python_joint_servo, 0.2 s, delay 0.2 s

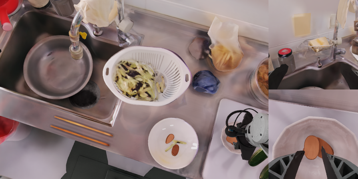R joints -136 47 92 -103 41 6 36, 353 -345 64, 0 0 -100, 99 12 0, 31. L joints 108 -47 -148 -86 -25 23 -81, 365 499 281, 83 -49 -26, -51 -86 -1, 82. Camera 173 -25 937, 27 9 -96, 31 -95 0
right.servo_j([-2.375, 0.823, 1.604, -1.805, 0.722, 0.109, 0.630])
right.gripper.move(0.031)
left.servo_j([1.882, -0.818, -2.580, -1.505, -0.428, 0.406, -1.419])
left.gripper.move(0.082)

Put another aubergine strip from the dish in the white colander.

right.servo_j([-2.199, 0.857, 1.595, -1.955, 0.775, 0.189, 0.686])
right.gripper.move(0.019)
